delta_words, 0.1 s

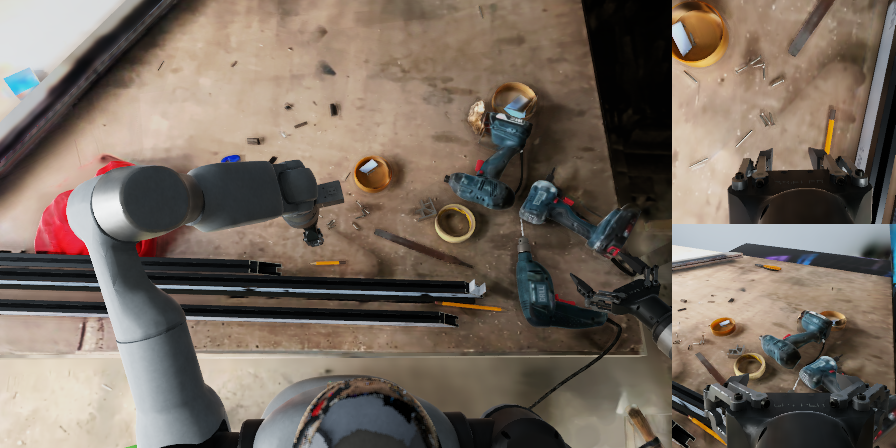R 490 990 268, -33 56 76, 92 0 39, 102. L -35 1198 392, 14 99 5, 22 1 -98, 45. Camera 1257, 1 94 33, 100 -1 0

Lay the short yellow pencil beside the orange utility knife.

L right 24 down 1 near 56 tipnear 1 cw 11 tipleft 2 open 1
